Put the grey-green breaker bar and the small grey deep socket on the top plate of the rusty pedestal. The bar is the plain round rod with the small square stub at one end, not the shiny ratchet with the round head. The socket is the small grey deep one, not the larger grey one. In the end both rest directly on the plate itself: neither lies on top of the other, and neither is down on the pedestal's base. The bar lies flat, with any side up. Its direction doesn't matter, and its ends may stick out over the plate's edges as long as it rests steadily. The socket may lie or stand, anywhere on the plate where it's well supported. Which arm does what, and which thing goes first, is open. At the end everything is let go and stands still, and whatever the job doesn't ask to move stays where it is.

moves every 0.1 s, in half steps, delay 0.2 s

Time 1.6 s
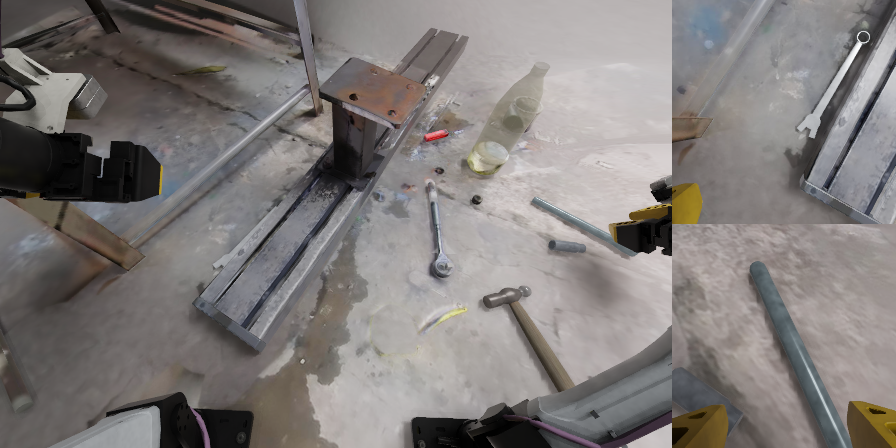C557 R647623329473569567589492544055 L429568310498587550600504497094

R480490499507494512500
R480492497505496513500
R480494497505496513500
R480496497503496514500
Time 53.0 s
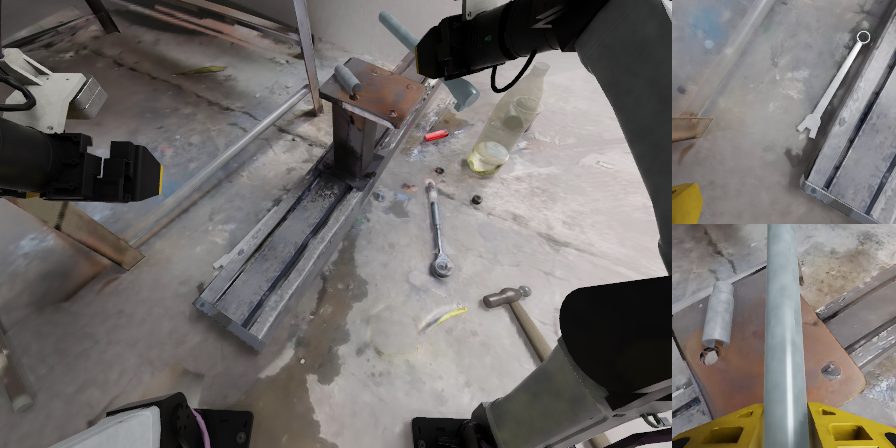C557 R533555362455556569586507550018 L429568310498587550600504498094

R457510572509502496490
R456518570507502495490
R467506564511504496490
R471516552509502496490
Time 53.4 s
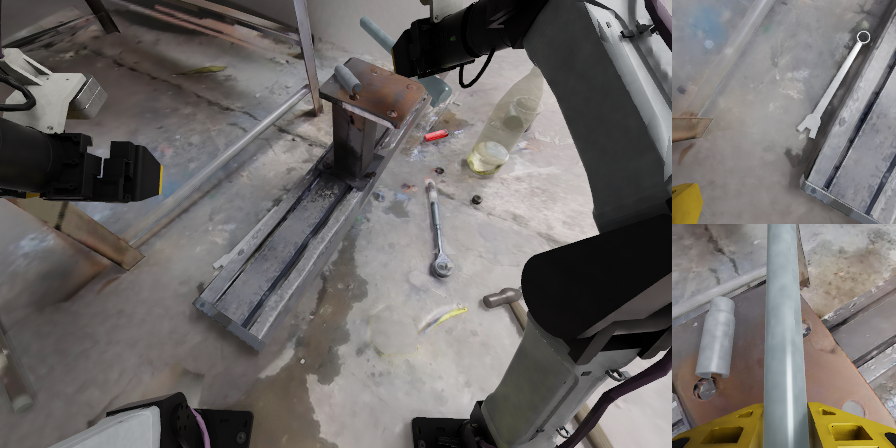C557 R526559370455558568586507551018 L429568310498587550600504498094

R479524540505502496490
R485524540507502495490
R485530540507502495490
R486532535507502495490
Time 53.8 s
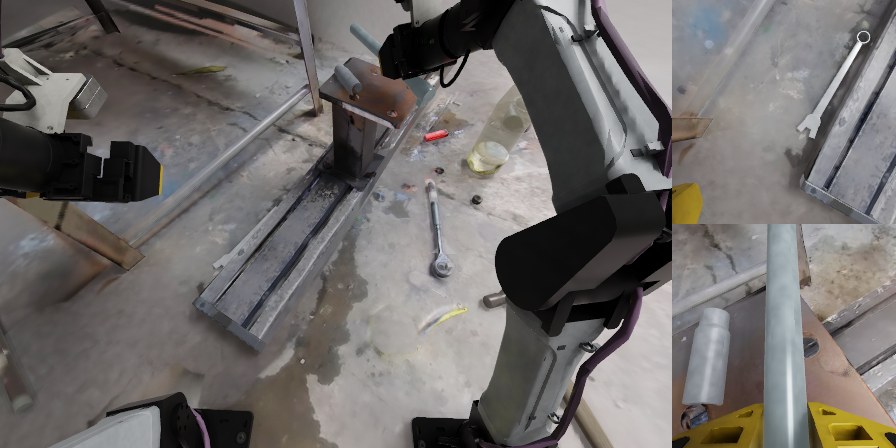C557 R523564374456561566586507550018 L429568310498587550600504498094

R484532532507500495490
R487526533509500496490
R488516535511500496490
R488512537514500497490
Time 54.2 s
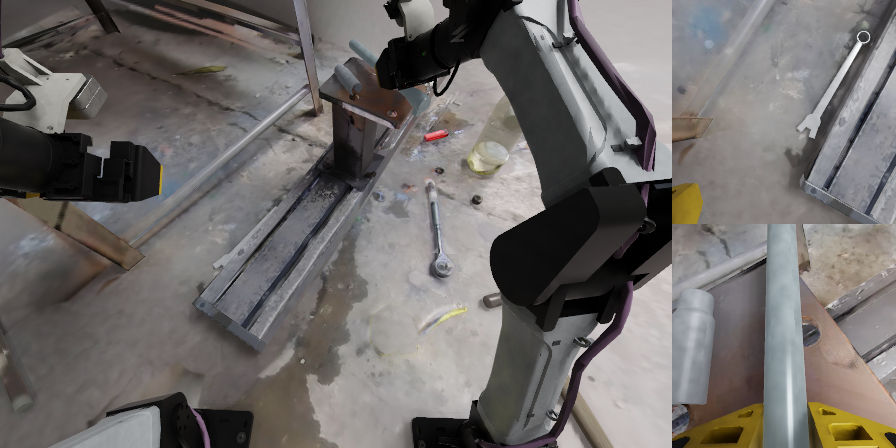C557 R522570375458565564587508550018 L429568310498587550600504498094

R486510535514500497490
R486516535511500496490
R487514533511500496490
R486520531509498496490
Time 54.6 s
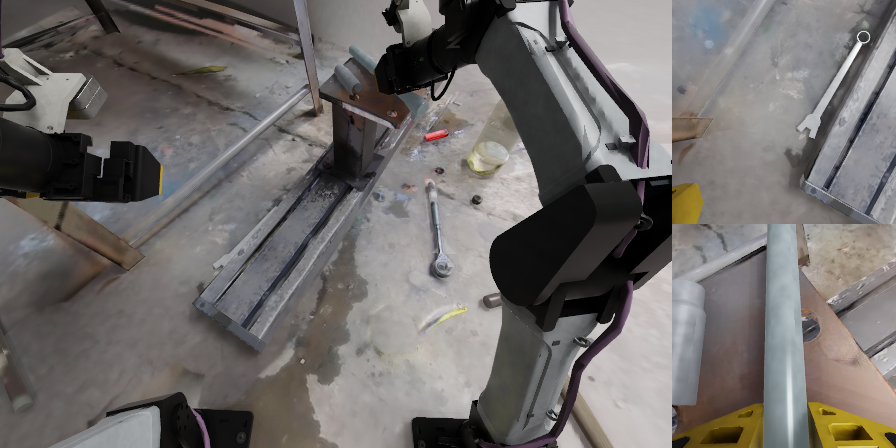C557 R522571375458565564587507549018 L429568310498587550600504498094

R486526531507498495490
R488526530507498495490
R487524528507498495490
R487524528507498495490
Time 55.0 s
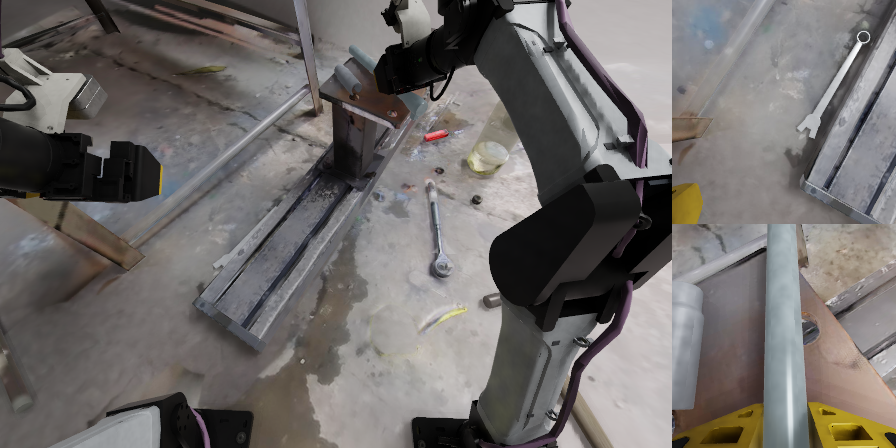C557 R522571375459565564587507549018 L429568310498587550600504498094

R487526528507498495490
R487526528507498495490
R487526528507498495490
R487524528507498495490
R487524527507498495490
R488522524505498496490
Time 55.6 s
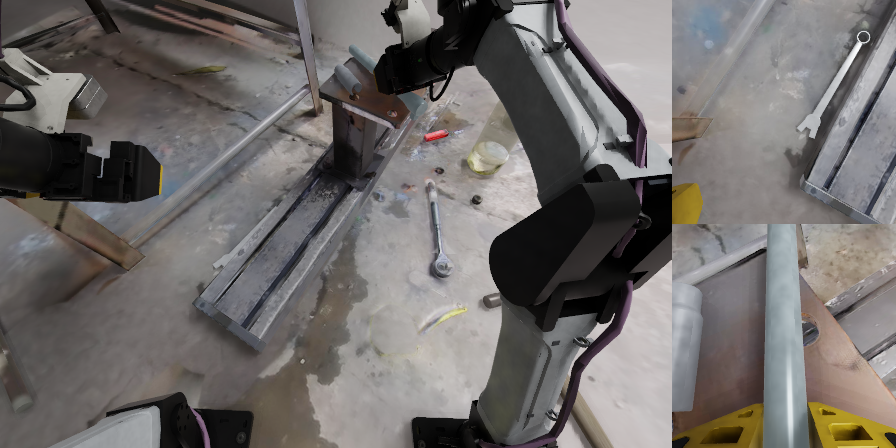C557 R522572376459565564587506549018 L429568310498587550600504498094

R489522521
R491522521
R491522521
R491522521
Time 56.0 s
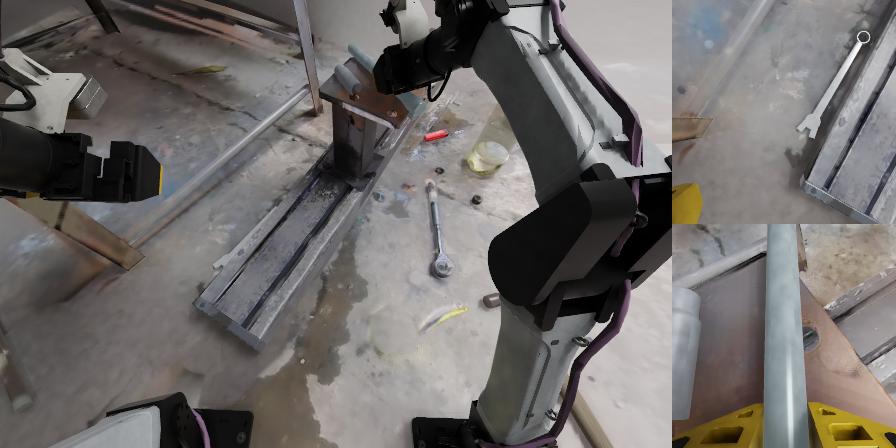C557 R522572376459564565587506549018 L429568310498587550600504498094

R491520516
R495518508
R499516503
R500516500
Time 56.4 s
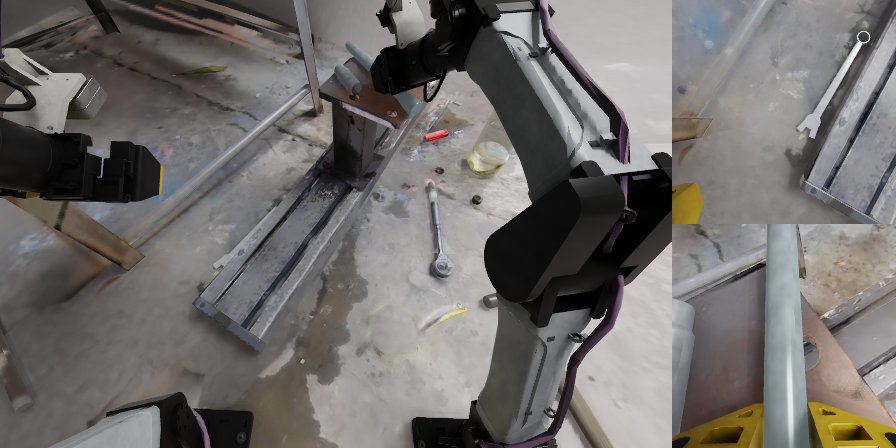C557 R521572379459562566586503550018 L429568310498587550600504498094

R500516500
R500516500
R500516500
R500516500
R500516500
R500516500
R500516500
R500516500
R500516500
R500514500496502500520
R500514500496502500520
R500514500496502500517
R505516496494502500500
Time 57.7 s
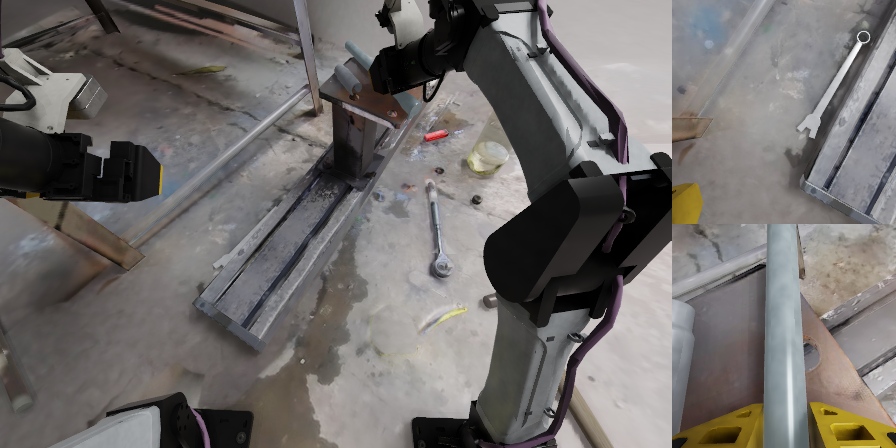C557 R520572379459562567586502551028 L429568310498587550600504498094

R509516495494502500500
R509516495493502498500
R508516493491502499500
R509516490491502499500
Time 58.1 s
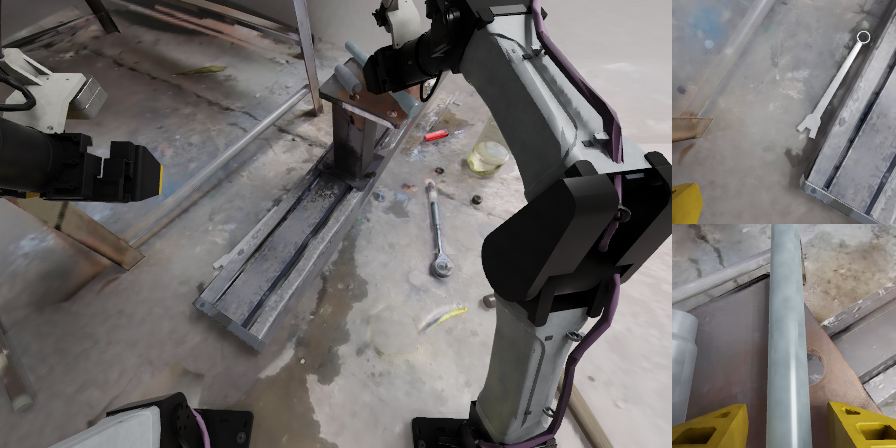C557 R520572380459561568586502551036 L429568310498587550600504498094

R509516490491502499500
R509516490491502499500
R509516490491502499500
R509518490491502499500
R507516491491502499500
R507516491491502499500
R507516491491502499500
R507516491491502499500
R507516491491502499500
R507516491491502499500
R507516491491502499500
R505516490491502499500
R503516490491502499500
R503516490491500499500
R505516490491502499500
R503516490491502499500
R503514490491500499500
R503516490491502499500
R503514490491502499500
R501514491493500498500
R503514490493502498500
R503514490493502498500
R503516490491502499500
R508498486491502499500
R509482484491500499500
R513456473494500500500
R516428470
